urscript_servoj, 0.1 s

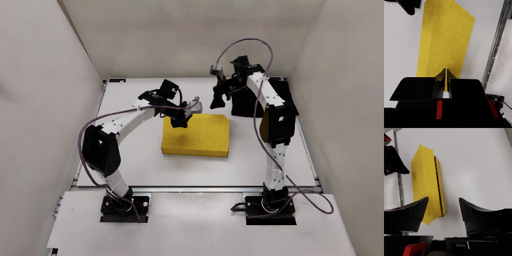R joints 13 124 118 -60 -53 -45, 436 -81 191, 6 83 -56, 95 -23 -23, 82. L joints -30 97 83 -45 30 45, 314 45 173, 13 -65 -75, -99 -13 -6, 4. Camera -209 2 946, 54 2 -84, 1 -100 -2
servoj([0.2244, 2.1690, 2.0576, -1.0493, -0.9241, -0.7805]) # right
rq_move(11) # right
servoj([-0.5241, 1.7016, 1.4423, -0.7836, 0.5201, 0.7781]) # left
rq_move(244) # left

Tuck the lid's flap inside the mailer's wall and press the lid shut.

rq_move(10) # right
servoj([-0.6396, 1.6176, 1.3359, -0.6984, 0.2874, 0.5101]) # left
rq_move(209) # left
